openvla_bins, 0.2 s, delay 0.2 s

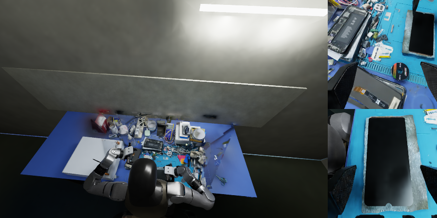R 2 469 881, -75 41 52, 4 -76 65, 82. L -193 333 870, 72 34 60, 18 75 -64, 82. Camera 1024, 2 -64 -77

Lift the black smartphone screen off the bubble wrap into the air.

127 130 132 127 128 128 255 128 128 128 128 128 128 255
